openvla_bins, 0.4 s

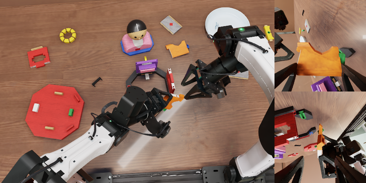R 155 -5 735, -65 50 58, 8 79 -60, 51. L 87 35 766, 73 -22 64, -43 58 69, 71. Camera 850, -2 -33 -94

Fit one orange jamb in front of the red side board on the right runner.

128 128 128 128 128 128 138 128 128 128 128 128 128 85
